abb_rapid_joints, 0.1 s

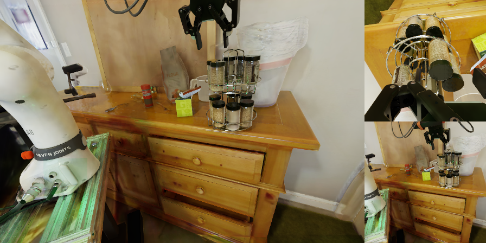R joints 11 -26 -26 -136 6 125 -56, 472 -88 283, 26 22 -94, -64 77 0, 70. Camera 246 -497 300, 25 85 -46, 94 -33 -10
MoveAbsJ [11.2,-25.5,-26.3,-136.1,6.1,125.0,-56.1], vmax, fine, tool0;
g_MoveTo 70.4;

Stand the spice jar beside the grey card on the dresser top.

MoveAbsJ [12.6,-24.7,-27.3,-134.6,8.0,125.0,-58.5], vmax, fine, tool0;
g_MoveTo 70.8;
